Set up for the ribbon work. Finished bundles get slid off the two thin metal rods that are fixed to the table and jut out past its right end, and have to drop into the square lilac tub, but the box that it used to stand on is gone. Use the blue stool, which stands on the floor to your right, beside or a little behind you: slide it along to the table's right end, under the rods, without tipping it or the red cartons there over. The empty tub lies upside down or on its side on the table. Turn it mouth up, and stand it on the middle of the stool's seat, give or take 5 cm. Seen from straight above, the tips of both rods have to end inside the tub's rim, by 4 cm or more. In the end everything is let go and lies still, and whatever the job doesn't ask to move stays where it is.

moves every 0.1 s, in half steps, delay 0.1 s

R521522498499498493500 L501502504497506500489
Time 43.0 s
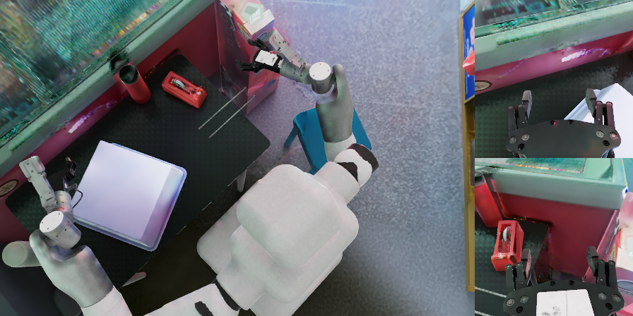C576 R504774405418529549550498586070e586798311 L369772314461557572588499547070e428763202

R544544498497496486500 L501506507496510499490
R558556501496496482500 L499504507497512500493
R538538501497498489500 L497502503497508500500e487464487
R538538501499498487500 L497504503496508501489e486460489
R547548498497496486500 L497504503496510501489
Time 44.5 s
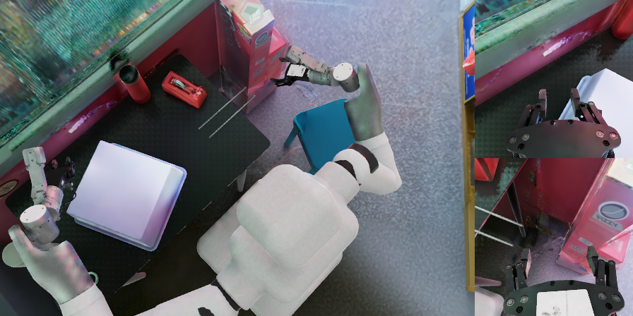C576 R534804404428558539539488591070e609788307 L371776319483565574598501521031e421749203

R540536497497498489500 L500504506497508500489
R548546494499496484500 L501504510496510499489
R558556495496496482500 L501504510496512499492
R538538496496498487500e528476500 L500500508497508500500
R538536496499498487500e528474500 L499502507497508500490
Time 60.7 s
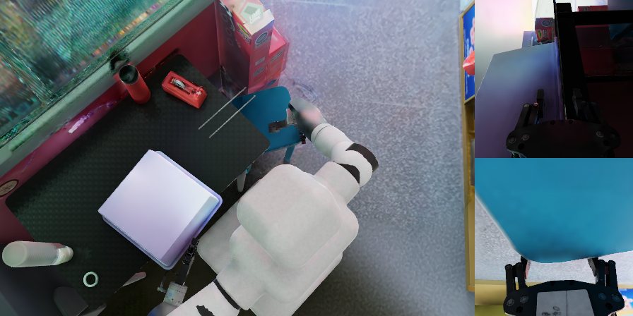C576 R571915383521598503493498600071e580794329 L463827264534500594500600500037e430750186

L489500509e507504493
L490500507e508504491
L490502504
L492504506
L493502504
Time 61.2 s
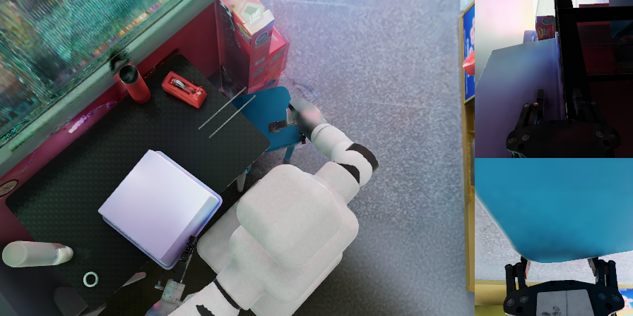C576 R571915383521598503493498600071e580794329 L461827266534500594500600500037e431750185

L496500504500500500462
L499500501500500500462
L499500501500500500474
L499500501501500501493
hold
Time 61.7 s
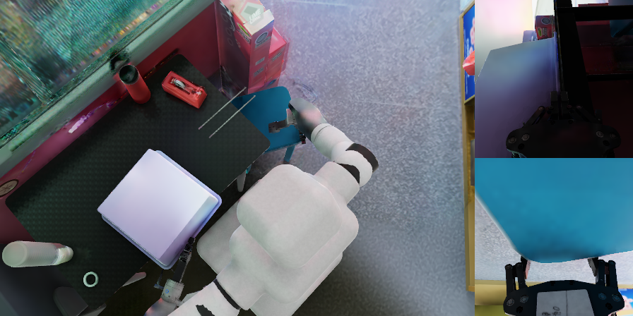C576 R571915383521598503493498600071e581794329 L461827266534500594500600500004e431750185

hold
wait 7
R510470496 L500480500494502492496
R520440491 L500460500489502486496
R518410496500498503500 L494432503484500479496
R510396496497494503500 L494416506480498475496
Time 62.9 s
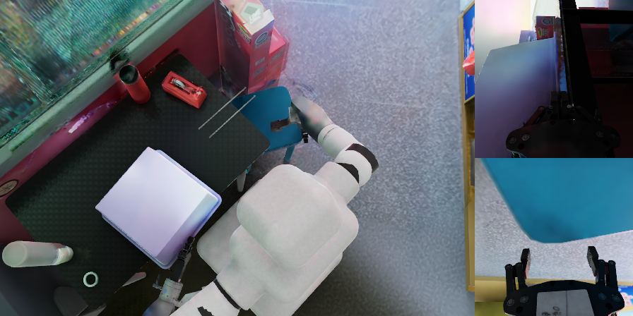C576 R573907381521598502493499600071e589792327 L461822266535502594507600495004e431744182

R490388504494488503500 L489408511479498473496
R476386507490484504500 L487408516481498473496
R460386512490480507500 L485410518481496473496
R456390516490480507500e540442559 L483412520481496473496
R448394513487478507500e529436571 L480414526481498473496
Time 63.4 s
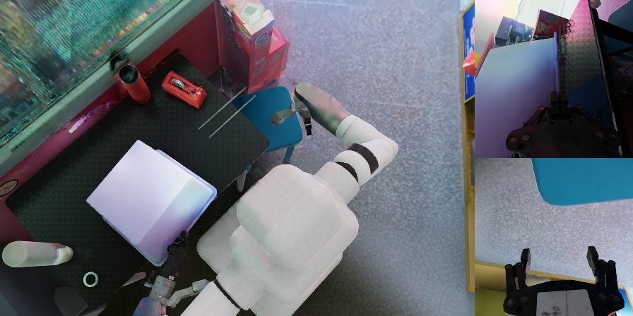C576 R568879381517598495482508598071e605782330 L458801270534511593531592478004e438723172

R448392519487476507500 L479416527481498473496
R438394514487474510500 L476418530481496473496
R444394517489474509500 L478422531481496473496
R439396513490474510500 L475428534483498475496
R435396512489474511500 L475432534483498475496e507456510
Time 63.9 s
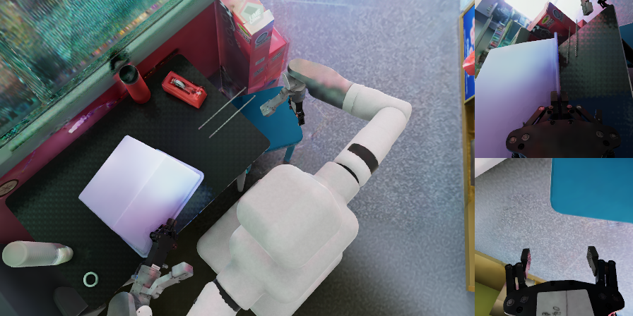C576 R554854382511598484462519591071e609763350 L451781278533519592555576465004e447710167

R442412507492478511494 L478446528486498477496e501464513
R452426509496482510494 L483460523487500482496
R453436499493482510500 L482464521487498482496
R467456502496488507500 L489476514491500489496
R467456502497490508500 L487480516493500490496
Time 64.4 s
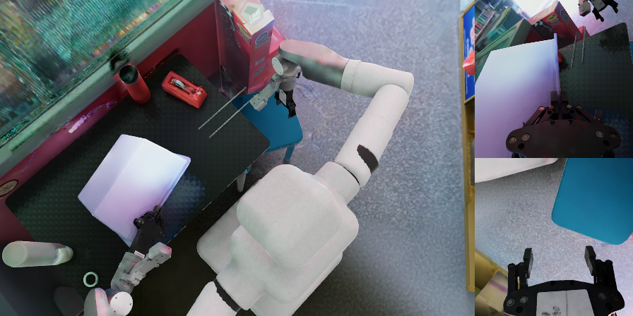C576 R541835381505597476446523581065e604746361 L444769285534523591569559459004e447704169

R459450490494486511500 L479474521491496483496
R450440490494484514500 L473470524490496482496
R466458497497490508500 L486482514493498490496e499514496
R466460495499490510493 L483482514494498489496e497522494
R456452485494486514493 L475476520491496483496
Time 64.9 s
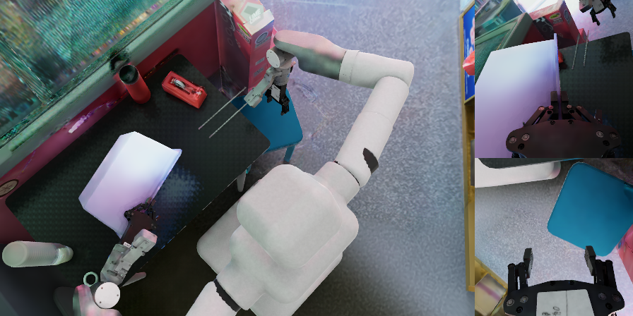C576 R533824378500596472436522574064e602739365 L439764290534526590577546457004e446704170

R448444479493484516495 L468474524490496482496
R465462490497490508500 L480484517494498489496
R465462487497488511500 L480486514496498490496
R455456478494486514500 L475484517493496484496
R446448475496486516500 L468482521491494480496
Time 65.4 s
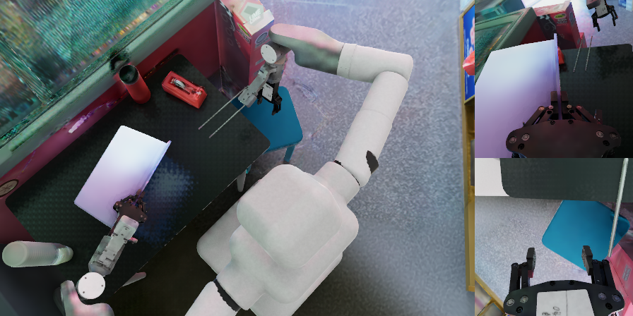C576 R523814374493594466427518566058e599734367 L433759294535528590585532458004e443709170

R463464483497490511500 L477488514496498487496
R463466480499490513492 L479490513496498487496
R456462473496488516492 L470488516493494482496
R445452468496486518495 L465486519491494480496
R460468480499490513500e486480506 L477490511496496487496
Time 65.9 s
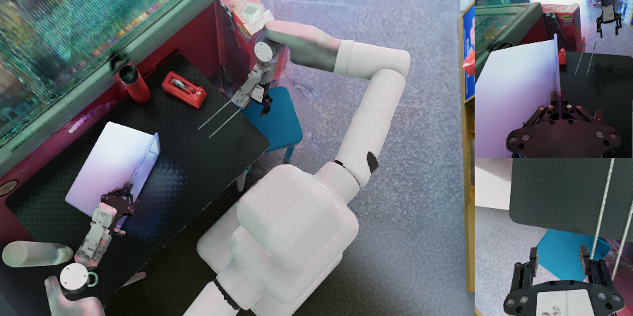C576 R512804368485591461419512558051e597731368 L425756299534529589591516460004e439716172

R460468478499490513500e484476507 L477492511496496487496
R456462473497490514500 L470494513494496483496
R445456465499488518500 L463492514494494480496
R462470476499492513500 L476494510496496487496
R460470475499490513493 L477498509496496487496
